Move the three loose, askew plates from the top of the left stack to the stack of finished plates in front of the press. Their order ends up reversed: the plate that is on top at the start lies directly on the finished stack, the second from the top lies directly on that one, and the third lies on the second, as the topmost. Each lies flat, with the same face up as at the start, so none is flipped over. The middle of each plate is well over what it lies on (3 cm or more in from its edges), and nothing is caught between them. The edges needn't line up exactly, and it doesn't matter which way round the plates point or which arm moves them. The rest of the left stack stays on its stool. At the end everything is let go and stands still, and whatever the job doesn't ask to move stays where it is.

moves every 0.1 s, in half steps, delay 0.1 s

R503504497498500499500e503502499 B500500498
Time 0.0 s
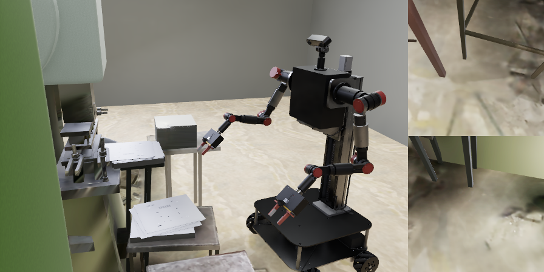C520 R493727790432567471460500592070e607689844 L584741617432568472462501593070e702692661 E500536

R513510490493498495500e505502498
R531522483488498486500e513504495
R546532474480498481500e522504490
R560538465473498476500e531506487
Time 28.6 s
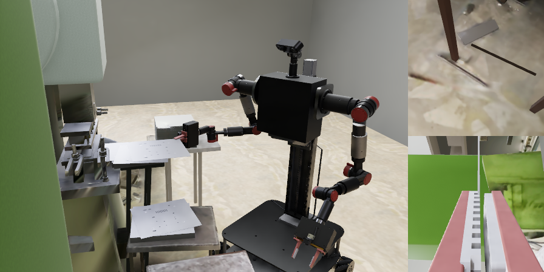C520 R456678717432497427498600498002e578681780 L598741542450568446427501568070e688692631 E480540

R440548606498516499499e468498571
R440546611501518498499e469494567
R442542607504516497499e470492561
R450534596504514497499e473492551
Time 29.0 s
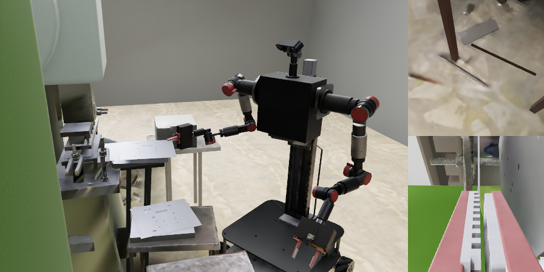C520 R445687737424499435499600500002e573680791 L598741542450568446427501568070e688692631 E480540

R463524575501512498499e480492539
R479514545501508498499e488494523
R492504516e495498509
hold
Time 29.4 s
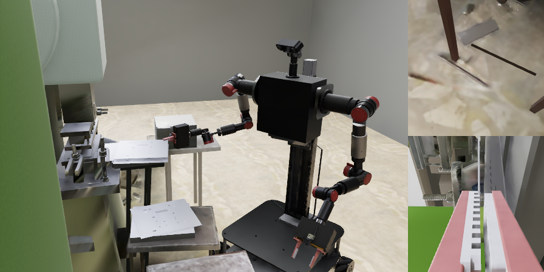C520 R440690748420500440500600501002e569679797 L598741542450568446427501568070e688692631 E480540

hold
hold
hold
R500512500
R500524500
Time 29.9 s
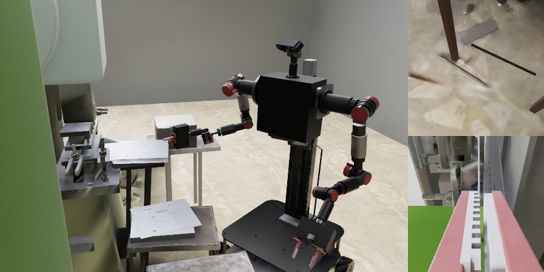C520 R440692748420500440500600501002e569679796 L598741542450568446427501568070e688692631 E480540

R498528499
R498516499500500500540
R500504500502500501540
R502502501502500501540
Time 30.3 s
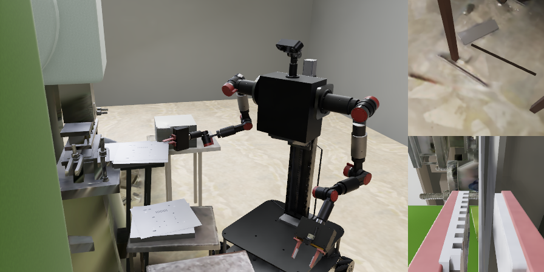C520 R440694747420500439500600500022e569680795 L598741542450568446427501568070e688692631 E480540

R500502500502500501534
R500502500502500501521
R500504500502500501509
hold
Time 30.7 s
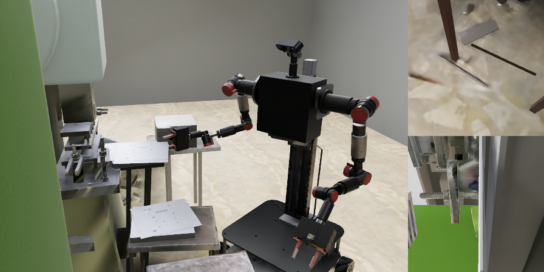C520 R440694747421499439499600500056e569680795 L598741542450568446427501568070e688692631 E480540

hold
hold
R512492506500498500514
R526484511500496500514
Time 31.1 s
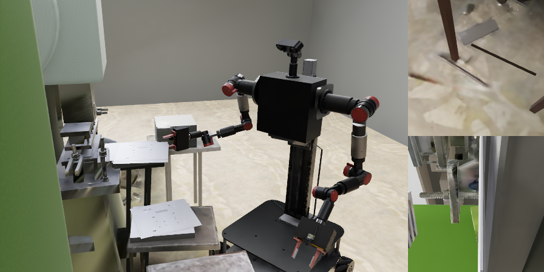C520 R441693748421499439499600501067e571679796 L599741542450568446427501568070e688692631 E480540

R536478517500498500506
R542474519
R558462528
R575452534
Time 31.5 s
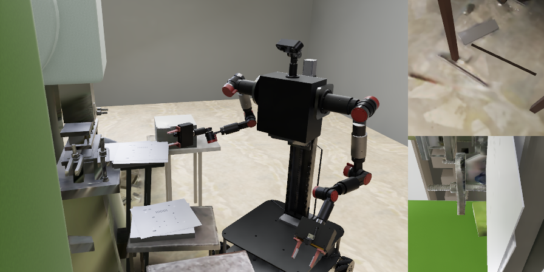C520 R450687752421499438499600500070e577675798 L599741542450568446427501568070e688692631 E480540

R543474520
R512496506
hold
hold
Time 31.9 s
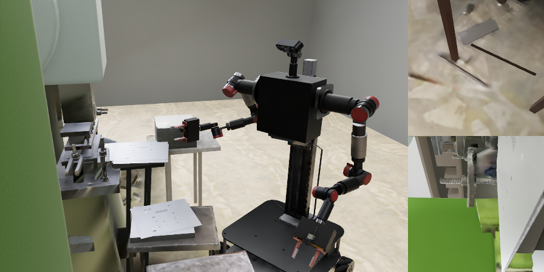C520 R456683755421499438498600500070e583671798 L598741542450568446427501568070e688692631 E480540

R499510497e496504498
R495532493503500499500e491514486
R489564486505502498500e484526469
R490592472505500498500e479536453
R491612452506498497500e471544440
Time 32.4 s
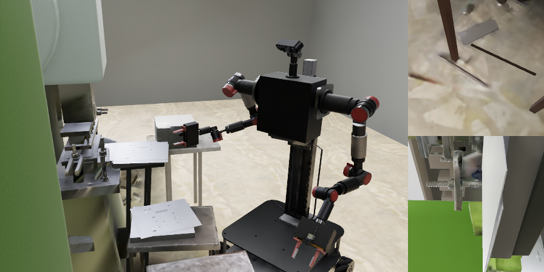C520 R454696752421502439500600504070e581675793 L598741542450568446427501568070e688692631 E480540

R495622427507496495500e467544429
R504628396503492495500e463542420
R516626364501486494500e457540410
R528610339498480495500e454534406
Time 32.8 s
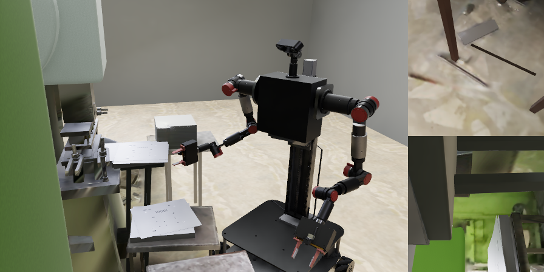C520 R455723732425508434503600508070e573683777 L598741542450568446427501568070e688692631 E480540

R539590317496476498500e451526407
R547564306494474499500e454518411
R555538308491474500500e457510417
R557516325492474503500e462504426
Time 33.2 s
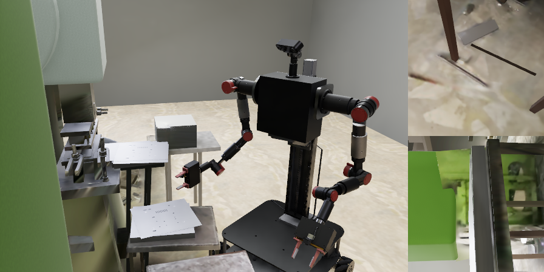C520 R465739692439506421503600505070e564688759 L598741542450568446427501568070e688692631 E480540

R552500351491476504500e467500438
R542492389491482504500e474498455
R526494437495490502500e488498476
R510496476e497498489
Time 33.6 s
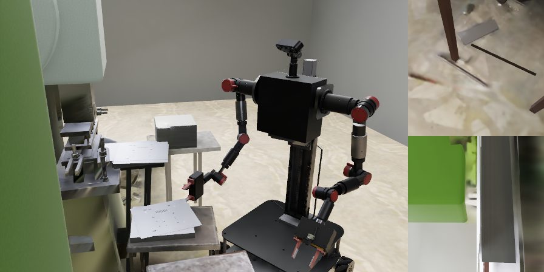C520 R474738667450500413500600500070e559688749 L599741542450568446427501568070e688692631 E480540

R502498496
hold
hold
hold
